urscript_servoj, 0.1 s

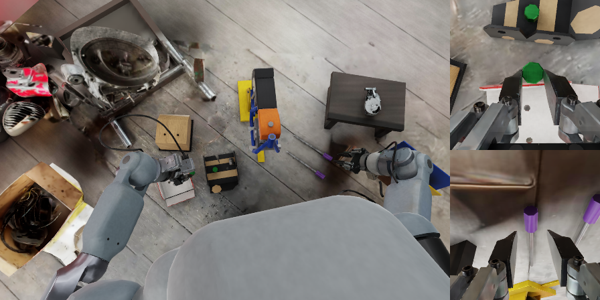R joints -83 71 63 78 149 0 68, 258 -436 57, 36 33 -87, -67 74 0, 30. L joints 61 -56 3 -91 25 22 59, 319 111 81, 4 -41 -91, -100 -8 -1, 20. Camera 102 32 1203, 24 -5 -97, -22 -98 0
servoj([-1.4408, 1.2308, 1.0945, 1.3633, 2.5955, -0.0004, 1.1926]) # right
rq_move(179) # right
servoj([1.0702, -0.9768, 0.0465, -1.5891, 0.4399, 0.3871, 1.0371]) # left
rq_move(205) # left

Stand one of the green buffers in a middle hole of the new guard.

rq_move(178) # right
servoj([1.0874, -0.9419, 0.0183, -1.5667, 0.4183, 0.3435, 1.0319]) # left
rq_move(255) # left
